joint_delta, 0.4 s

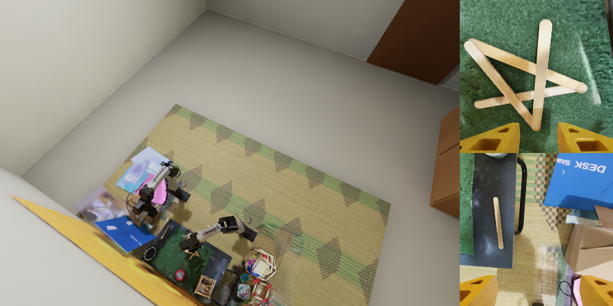R joints 2 76 85 -77 -1 -2, 279 -293 249, 37 4 -93, 9 -100 -1, 52. L joints -41 106 79 -54 -4 67, 292 70 74, 17 -4 -98, -93 31 -17, 23. Camera 327 378 1814, -42 -24 -87, -49 87 0

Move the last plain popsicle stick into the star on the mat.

R599559431550538590481 L531416525442488372501
